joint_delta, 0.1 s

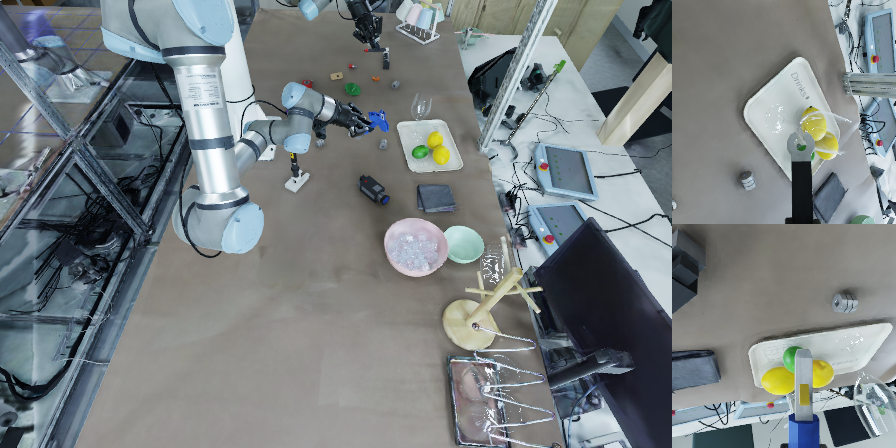R joints 23 -77 114 -51 61 -116, 499 -177 226, 78 28 -56, -19 96 22, 20. L joints -43 -115 -119 -112 -102 -131, 516 149 331, 48 -42 -77, 69 -35 63, 13. Camera 439 -1150 1009, -3 58 -82, 100 6 0

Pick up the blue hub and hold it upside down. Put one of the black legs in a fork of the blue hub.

R484598411655437343480 L462498462408485168487
